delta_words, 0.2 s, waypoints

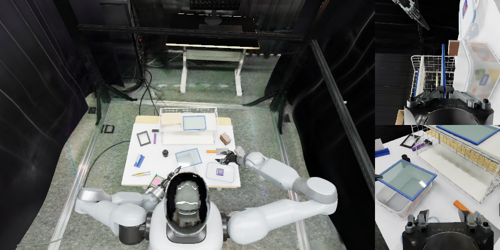R 218 1247 611, -53 72 45, 65 1 76, 59. L -29 1303 559, 62 2 79, 0 100 -2, 6. Camera 1406, 1 82 57, 100 -1 0

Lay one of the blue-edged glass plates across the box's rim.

R right 0 open 1 L left 4 down 4 near 2 tipaway 1 ccw 1 close 6
